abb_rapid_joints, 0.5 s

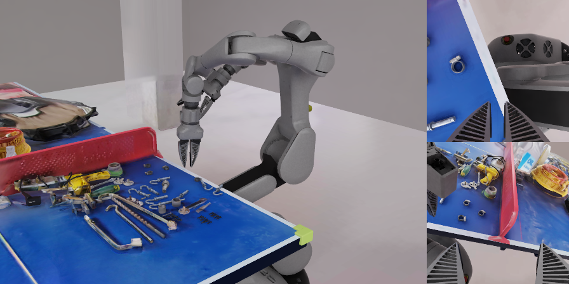R joints -138 -62 64 -167 114 -63 -55, 367 -254 196, 75 4 -66, 34 -87 34, 119. L joints -22 8 115 -96 -81 62 -18, 435 -45 42, 6 -4 -100, -100 4 -6, 20. Camera 957 1689 795, -32 -88 -34, -94 34 0
T_ROB_R: MoveAbsJ [-137.6,-62.2,63.8,-166.9,114.1,-62.8,-54.9], vmax, fine, tool0;
T_ROB_R: g_MoveTo 119.3;
T_ROB_L: MoveAbsJ [-21.5,8.4,115.1,-96.5,-80.8,62.0,-17.8], vmax, fine, tool0;
T_ROB_L: g_MoveTo 20.4;

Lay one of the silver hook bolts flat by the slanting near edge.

T_ROB_R: g_MoveTo 119.0;
T_ROB_L: MoveAbsJ [-34.1,6.6,127.9,-104.4,-80.4,61.3,-27.2], vmax, fine, tool0;
T_ROB_L: g_MoveTo 21.2;
